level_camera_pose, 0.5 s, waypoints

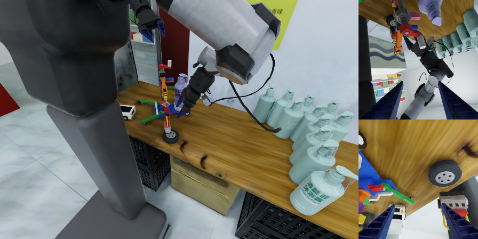R -1 459 613, -44 89 6, 2 8 -100, 80. L -99 184 832, 48 62 -63, 87 -23 43, 59. Camera 585, 1 64 77, 100 -1 0
R500615403456589506502508400080 L475546458548562437587477543059

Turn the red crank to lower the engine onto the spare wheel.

R501610407451586512495511401044 L472553455547560435588474540060
